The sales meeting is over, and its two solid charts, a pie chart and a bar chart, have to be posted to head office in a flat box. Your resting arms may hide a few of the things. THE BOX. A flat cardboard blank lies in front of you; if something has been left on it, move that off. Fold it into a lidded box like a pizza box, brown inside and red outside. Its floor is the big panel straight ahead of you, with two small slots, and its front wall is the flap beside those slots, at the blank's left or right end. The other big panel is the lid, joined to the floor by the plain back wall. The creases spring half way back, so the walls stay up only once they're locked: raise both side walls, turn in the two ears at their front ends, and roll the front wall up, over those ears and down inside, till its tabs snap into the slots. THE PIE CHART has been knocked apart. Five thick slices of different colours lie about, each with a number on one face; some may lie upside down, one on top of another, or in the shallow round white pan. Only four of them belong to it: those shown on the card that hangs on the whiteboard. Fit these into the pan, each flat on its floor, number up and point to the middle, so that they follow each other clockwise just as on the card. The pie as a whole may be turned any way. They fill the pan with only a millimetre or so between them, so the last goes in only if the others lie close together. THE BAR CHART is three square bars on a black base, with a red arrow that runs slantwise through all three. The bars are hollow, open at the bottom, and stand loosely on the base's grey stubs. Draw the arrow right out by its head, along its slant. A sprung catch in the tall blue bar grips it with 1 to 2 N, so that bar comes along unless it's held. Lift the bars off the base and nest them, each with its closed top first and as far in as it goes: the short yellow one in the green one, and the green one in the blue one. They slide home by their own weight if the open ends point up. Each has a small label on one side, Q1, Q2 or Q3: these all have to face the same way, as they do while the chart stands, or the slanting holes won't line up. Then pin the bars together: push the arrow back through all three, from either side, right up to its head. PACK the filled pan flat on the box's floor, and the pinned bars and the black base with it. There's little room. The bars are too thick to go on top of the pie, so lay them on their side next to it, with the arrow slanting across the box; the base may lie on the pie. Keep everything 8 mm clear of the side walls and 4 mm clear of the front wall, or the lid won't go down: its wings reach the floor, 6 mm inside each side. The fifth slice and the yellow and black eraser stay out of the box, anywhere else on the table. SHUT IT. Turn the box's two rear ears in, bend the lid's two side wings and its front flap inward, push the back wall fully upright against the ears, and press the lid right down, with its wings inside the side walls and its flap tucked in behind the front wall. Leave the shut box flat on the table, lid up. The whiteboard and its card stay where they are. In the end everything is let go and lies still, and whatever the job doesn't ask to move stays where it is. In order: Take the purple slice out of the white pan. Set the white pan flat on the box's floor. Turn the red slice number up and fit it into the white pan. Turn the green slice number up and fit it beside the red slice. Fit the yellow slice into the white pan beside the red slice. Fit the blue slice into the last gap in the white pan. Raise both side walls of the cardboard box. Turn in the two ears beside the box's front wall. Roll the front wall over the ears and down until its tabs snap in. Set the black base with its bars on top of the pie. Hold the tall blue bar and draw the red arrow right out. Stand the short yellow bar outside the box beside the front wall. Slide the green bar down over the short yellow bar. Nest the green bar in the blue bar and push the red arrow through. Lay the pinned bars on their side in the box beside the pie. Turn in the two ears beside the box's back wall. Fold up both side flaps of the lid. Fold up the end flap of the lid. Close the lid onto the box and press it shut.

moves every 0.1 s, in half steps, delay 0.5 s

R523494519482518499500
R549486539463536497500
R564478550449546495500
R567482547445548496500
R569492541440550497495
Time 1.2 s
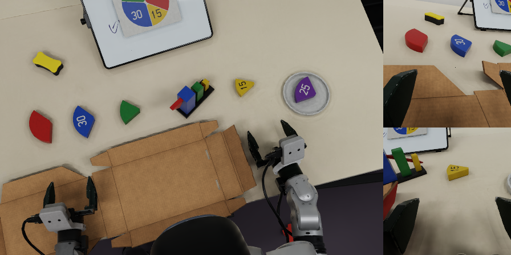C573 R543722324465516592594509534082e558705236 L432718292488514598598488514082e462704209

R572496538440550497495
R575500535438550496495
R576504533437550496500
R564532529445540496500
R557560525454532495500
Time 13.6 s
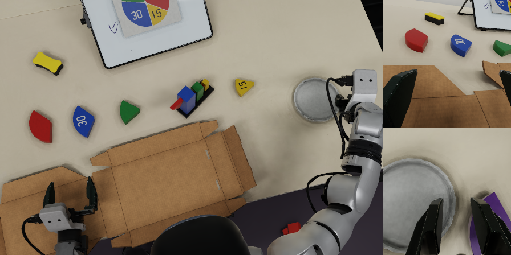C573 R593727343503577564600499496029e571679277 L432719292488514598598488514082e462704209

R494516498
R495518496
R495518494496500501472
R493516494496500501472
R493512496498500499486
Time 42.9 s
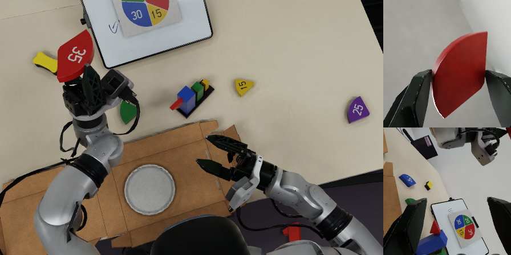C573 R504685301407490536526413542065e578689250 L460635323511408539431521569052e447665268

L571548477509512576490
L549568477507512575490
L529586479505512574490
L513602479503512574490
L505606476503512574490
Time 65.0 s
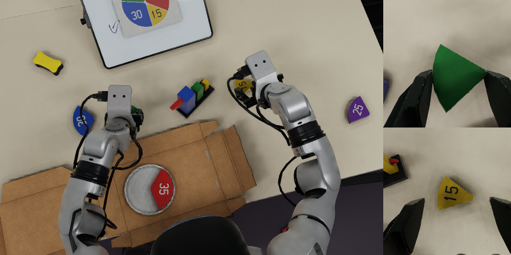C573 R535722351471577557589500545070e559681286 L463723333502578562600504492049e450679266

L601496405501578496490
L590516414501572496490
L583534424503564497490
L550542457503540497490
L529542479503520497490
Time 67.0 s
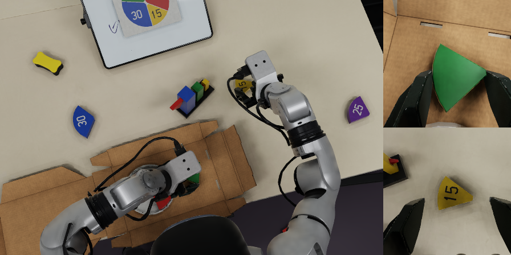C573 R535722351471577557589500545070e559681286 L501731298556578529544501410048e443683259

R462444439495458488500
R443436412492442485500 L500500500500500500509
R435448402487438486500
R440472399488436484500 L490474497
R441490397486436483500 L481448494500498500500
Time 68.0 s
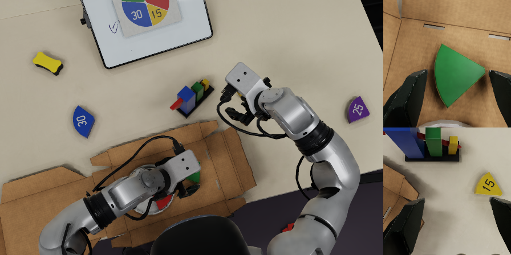C573 R524710334460583539562493578070e564673286 L500728298556577529545501411061e441682257

R448536395487436481500 L386444520516480482500
R458564415488450484500 L378446524515478484500
R464580437493462489500 L376446526515478484500
R483556474497482495500 L372446525515476484500
R492526493501494498500 L366446523515474484500
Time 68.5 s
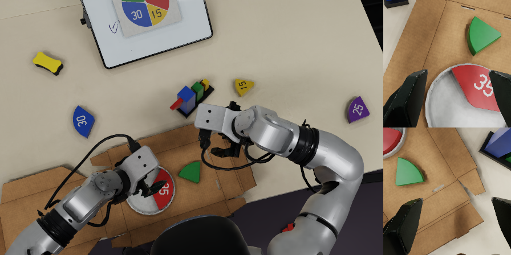C573 R511709313459590513516494599074e562668288 L479717298556573539557500418061e430673245

R499506504 L409462517511482491500
R497504503 L453478511507490496500
R497502503 L484490504
R499502504 L491494503
R499500504 L491496502
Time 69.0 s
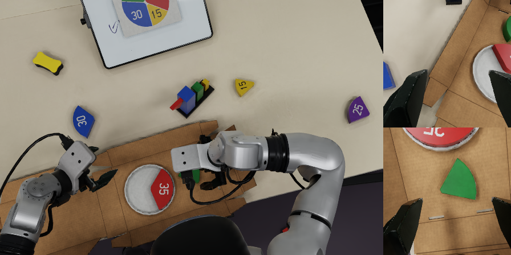C573 R504721297466594493484502599074e556670291 L452707302556562554570500428061e426666234

L491496502
L494496500
L494498500
hold
hold
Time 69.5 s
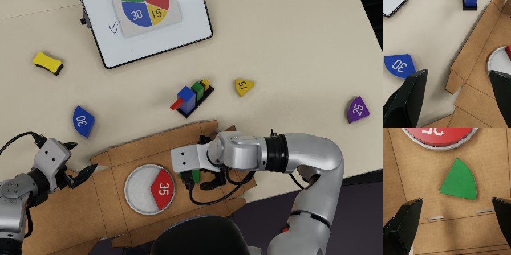C573 R504721297467594494484501599074e555670291 L444704304555558559573500432061e426665232

hold
hold
R494514500
R492526500
R491532502
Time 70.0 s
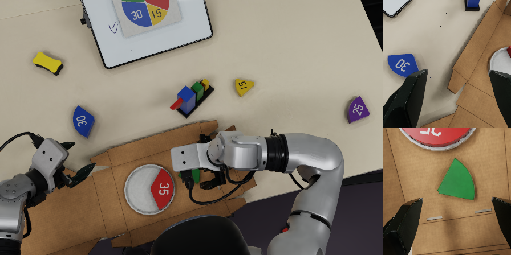C573 R503721298466594494485501599074e555671291 L443703304555558560574500433061e426665232

R498520501
R498516501
R498516499
R498520499
R498514499
R500514500
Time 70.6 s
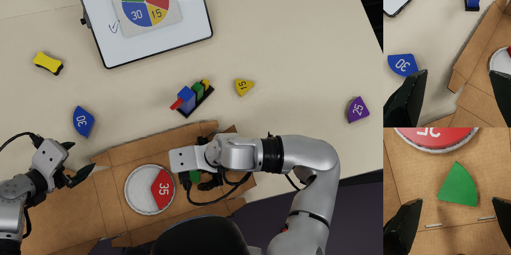C573 R502725298466594494485501599074e554673291 L443703304555558560574500433061e426665232

R500516500
R501516498
R501510498500498500466
R501506498500498500466
R501502498500498500480
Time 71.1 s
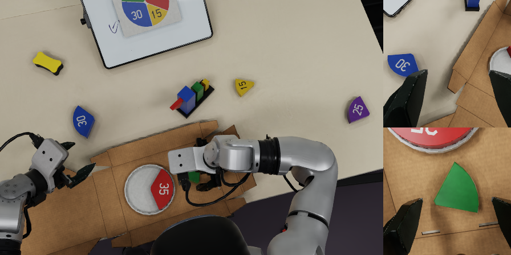C573 R502728298466594494485501599074e554674291 L443703304555558560574500433061e426665232

R501502498500500500491
R501502498500500500492
R501502498500500500492
hold
hold
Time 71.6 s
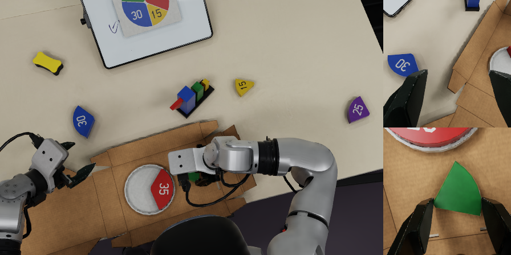C573 R501730298466594494485501599050e554675290 L443703304555558560574500433061e426665232

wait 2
R501476498499500504490 L536470492517518491500
R498450499496500507490 L570442481537536482500
R490432499485502529490 L597418475549550475500
R480428498478502548490 L605406475554554472500
R473426500473502563490 L604406474556554473500
R465420500474500567490 L604410472554554472500
R467418507473504569490 L612434489542542479500
R469414507475504570490 L619460508529530488500
R470412510475504570490 L580482511514514496500
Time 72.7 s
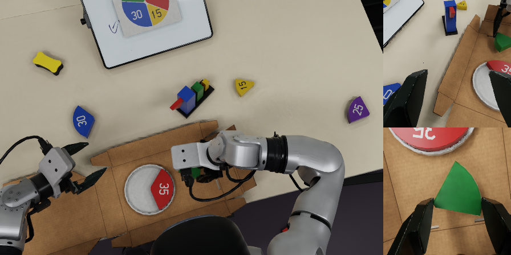C573 R502724299458590492487503599050e557673289 L454695301571540558560508420061e426666230

R474410511475504570490 L539502503502506501500
R476410512475506570490 L509506498
R476410512473506569490 L507504498
R478410512475506570490 L507502498
R481410513475506570490 L507502498
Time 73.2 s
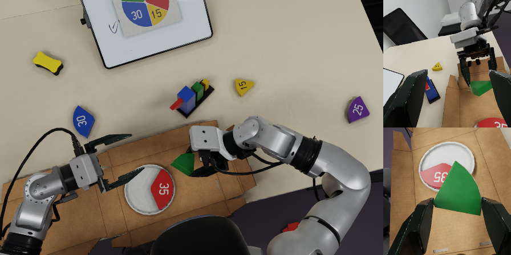C573 R497711299422559478486518597050e568674283 L477679299591510540536528411061e427671235

R486412513473506569490 L507500498
R488410513473506569490 L504500499
R495436509484504547490
R502462507493502523490
R503478503500500508490
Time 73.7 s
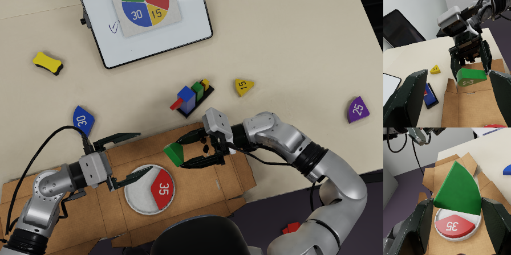C573 R491696300404511476480530593050e568681279 L479679299591510539535528411061e427672236

R502484501500498506490e494508498
R502484499500498506490e496508499
R502488499
R502494499
R501494498
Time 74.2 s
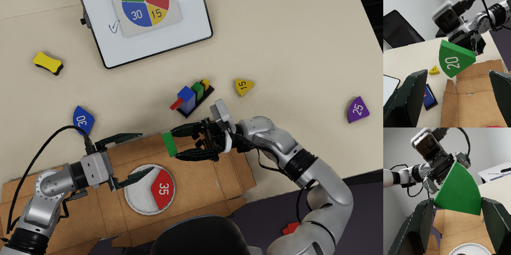C573 R489685302405477480473534590050e565688277 L480679299592510538534528410061e428673237

R501496498
R500496500
R500496500
hold
hold
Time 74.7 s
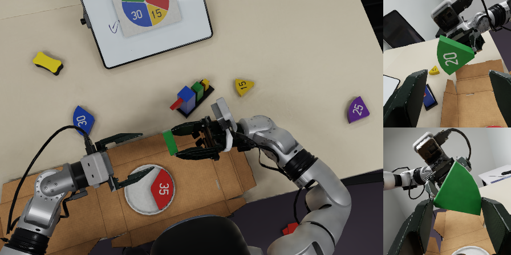C573 R489684302405475480472534590050e564689277 L480679299592510538534528410061e428673237

L517502507
L530504513
L534504512502502501500
L528506510
L522504509
L519504508
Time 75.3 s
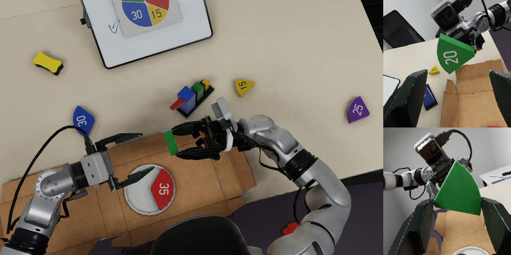C573 R489683302405475480472533590050e564689277 L480679299592510538534528410061e428673237

L517504505
L514502502
L512500501
L513500504
L517500505
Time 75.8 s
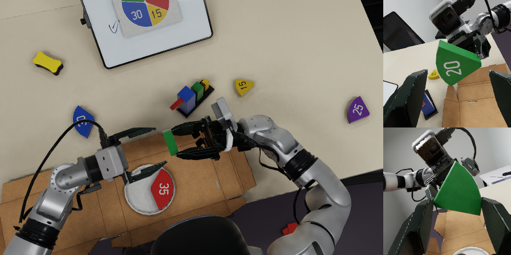C573 R489683302405474480472534590050e564689277 L486680302592510538534529410061e429675241

L513502504
L506502500501500498478
L502500499501500498478
L502498499501500498488
L502498499501500498491
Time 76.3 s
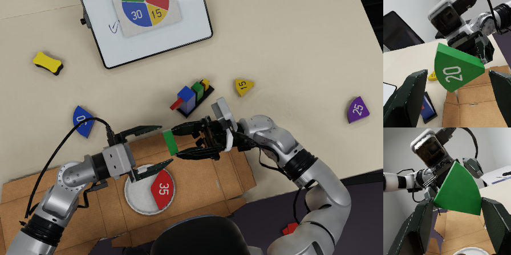C573 R489683302406474480472534590050e564689277 L489680303592510538534529410061e430676243

L502498499501500498491
L502498501500500500491
hold
hold
hold
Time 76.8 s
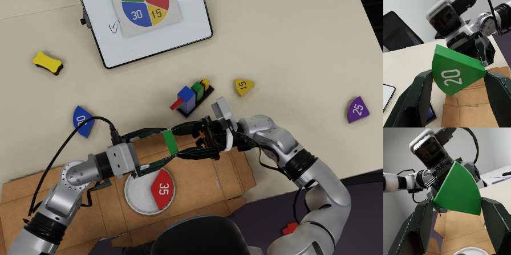C573 R489683302405474480472534590050e564689277 L490681304592510538534529410049e430676244

hold
R498500499500500500514
R498500499500500500514
R498500499500500500509
R500502500
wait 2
R536514511499502498500
R572524519499504496500
R585538544497518480500 L476502491501500504490
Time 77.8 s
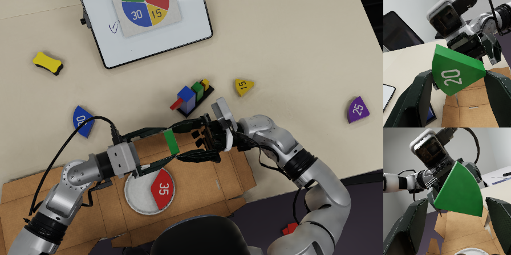C573 R489683302406474480471533590062e565689277 L491681304592510538534529410049e430676244

R576542562497530468500 L453502482500500508490
R564550573493542454500 L455520483492500527490
R560556580491548447500 L472536490487502544490
R557558582491552445500 L484552491482504561490
R556558579491550445500 L484566491480504569490
R558558580492552443506 L480572490477502570490
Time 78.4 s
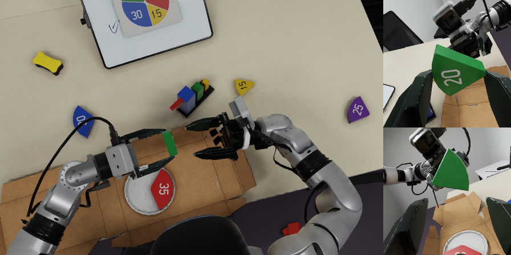C573 R499688306403481484478536591062e569686275 L489681303592512537533529410049e430675243

R562560581492552441506 L478574491477500570490
R563562577490552441505 L475572493477500572490
R567564578491552439500 L475572493478500573490
R574568580490554436500 L471570491478498573490
R577570579490554436500 L469570493480498573490
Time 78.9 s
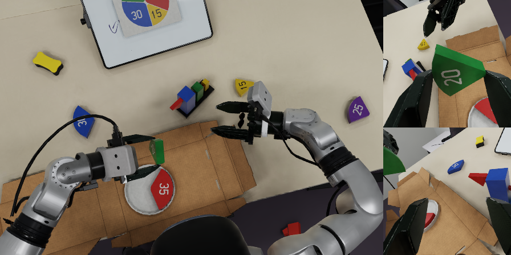C573 R512701323404521519526540588063e575678274 L484688300582548532518531407049e428666243

R581572578488554436500 L468568495480498573490
R586572577490554435500 L464566496480498573490
R569550550493538454500 L461562497482496574490
R554528522495522474500 L459560498484496575490
R536510506499510489500 L464564502489496559490
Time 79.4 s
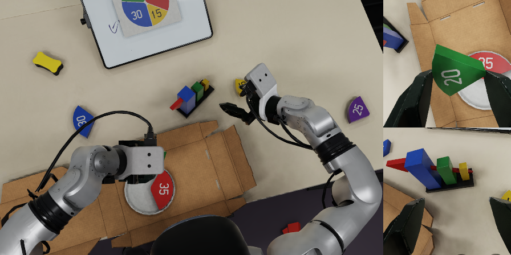C573 R523712340434558548570523568069e571675279 L481701298547586519500521402049e433660254

R519502506502504494500 L467568505493494544490
R515500505502504494500 L474544509499494525490
R515500505 L483520509502496513490
R512500503 L487504509505496506490
R508500502 L494502507505498504490
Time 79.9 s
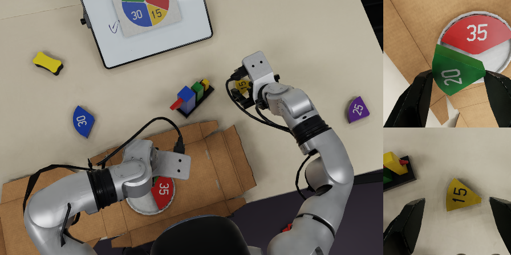C573 R532722350468577556588502547069e562675287 L478715295498600503487503401049e446657268

R506500502 L494502507
L496502507
L496502505
hold
hold
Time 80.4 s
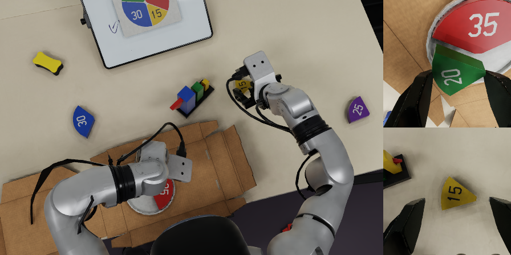C573 R534722350471577556589500546069e562675287 L475722295484599500490498401049e452660272

hold
hold
hold
L501506504
L504510507
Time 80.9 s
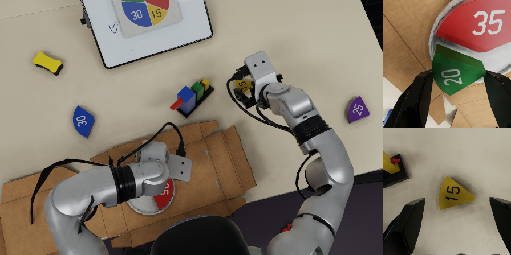C573 R534722350471577557589499546069e562675287 L474722296483599501490499401049e452660272

L504510507
L501510504
L500512500
L502510501
L502510501
L502512501
L502510501
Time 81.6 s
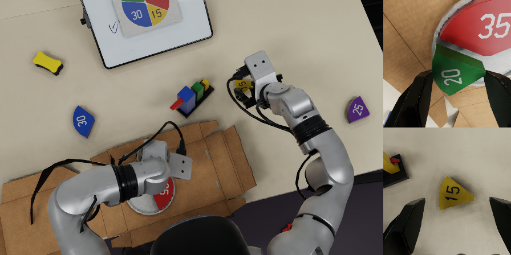C573 R534722350471577557589499546069e562675287 L475724297483598501490500400049e453661272

L502504501
hold
hold
hold
L502500499499506498490
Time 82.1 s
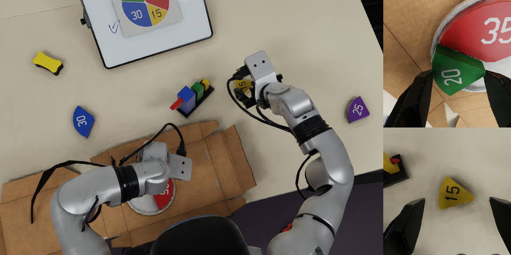C573 R534722350472577557589499546069e562675287 L475726297483598501490500400049e454663272

L505502497500508494490
L507500496500510492490
L508500494500510492490
L509498498500506494490
L506498500
L504498499501500498514
